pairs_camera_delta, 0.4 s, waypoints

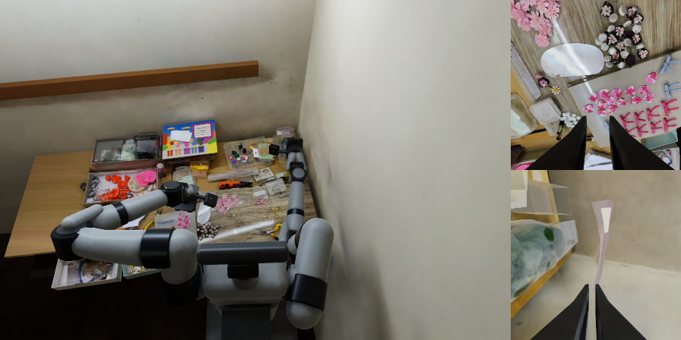R 168 -138 1406, 1 -59 81, 0 -81 -59, 6. L -243 144 1176, 0 54 84, -15 83 -53, 20. Camera 1191, 0 -54 -84

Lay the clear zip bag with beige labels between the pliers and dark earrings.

R: position x=-11 y=-23 z=-62 rotation rx=+15.1 ry=-1.0 rz=+1.7 grip=-6 | L: position x=+0 y=+0 z=+0 rotation rx=-0.1 ry=+0.1 rz=+0.0 grip=+1
